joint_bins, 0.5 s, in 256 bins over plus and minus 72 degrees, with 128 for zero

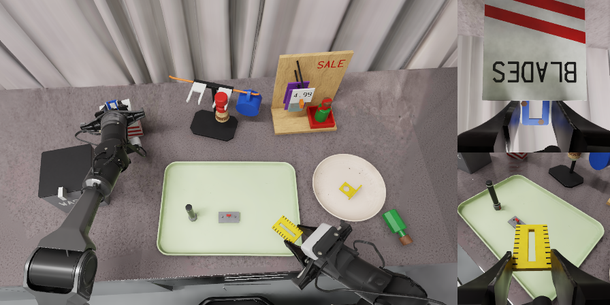R joints 44 35 -42 2 45 -2, 162 -142 169, 59 57 -57, 69 -73 -1, 37. L joints -5 101 -77 80 21 91, 537 306 143, 89 25 -38, -27 96 1, 32. Camera 17 -8 848, 46 0 -89, -3 -100 -2

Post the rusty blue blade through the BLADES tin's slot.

128 128 128 128 128 128 70 128 128 128 128 128 127 54
